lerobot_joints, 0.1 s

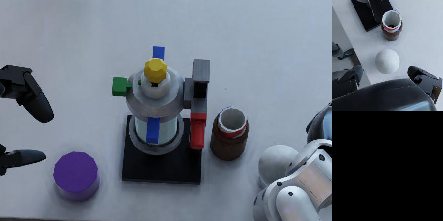R joints -31 -15 20 9 -61 72 28, 345 -160 87, 16 34 -93, 88 -48 -2, 79, tips -19 28 128, -21 119 125, -50 35 57. L joints -28 22 8 -20 47 37 -67, 309 138 215, -6 -72 -70, 100 -7 -2, 36, tips 7 57 126, 9 100 133, 44 38 56. Camera 4 -1 863, 46 1 -89, 2 -100 0
{"right_j1.pos": -31.0, "right_j2.pos": -14.7, "right_j3.pos": 20.0, "right_j4.pos": 9.3, "right_j5.pos": -61.0, "right_j6.pos": 71.8, "right_j7.pos": 27.9, "right_grip.pos": 83, "right_thumb_x.pos": -18.7, "right_thumb_y.pos": 27.6, "right_thumb_z.pos": 127.5, "right_index_x.pos": -21.0, "right_index_y.pos": 118.8, "right_index_z.pos": 125.4, "right_middle_x.pos": -50.3, "right_middle_y.pos": 35.5, "right_middle_z.pos": 56.8, "left_j1.pos": -28.1, "left_j2.pos": 21.8, "left_j3.pos": 8.5, "left_j4.pos": -20.0, "left_j5.pos": 47.2, "left_j6.pos": 36.7, "left_j7.pos": -67.0, "left_grip.pos": 38, "left_thumb_x.pos": 7.2, "left_thumb_y.pos": 57.2, "left_thumb_z.pos": 126.2, "left_index_x.pos": 8.7, "left_index_y.pos": 100.5, "left_index_z.pos": 132.8, "left_middle_x.pos": 43.9, "left_middle_y.pos": 37.8, "left_middle_z.pos": 56.1}

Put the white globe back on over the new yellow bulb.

{"right_j1.pos": -30.5, "right_j2.pos": -11.2, "right_j3.pos": 17.4, "right_j4.pos": 13.5, "right_j5.pos": -58.7, "right_j6.pos": 68.3, "right_j7.pos": 21.4, "right_grip.pos": 90, "right_thumb_x.pos": -18.6, "right_thumb_y.pos": 28.4, "right_thumb_z.pos": 127.6, "right_index_x.pos": -20.9, "right_index_y.pos": 118.3, "right_index_z.pos": 125.5, "right_middle_x.pos": -50.3, "right_middle_y.pos": 35.5, "right_middle_z.pos": 56.7, "left_j1.pos": -28.1, "left_j2.pos": 21.9, "left_j3.pos": 8.5, "left_j4.pos": -20.0, "left_j5.pos": 47.2, "left_j6.pos": 36.7, "left_j7.pos": -67.0, "left_grip.pos": 44, "left_thumb_x.pos": 7.0, "left_thumb_y.pos": 58.0, "left_thumb_z.pos": 126.1, "left_index_x.pos": 8.5, "left_index_y.pos": 99.8, "left_index_z.pos": 132.6, "left_middle_x.pos": 43.9, "left_middle_y.pos": 37.8, "left_middle_z.pos": 56.1}
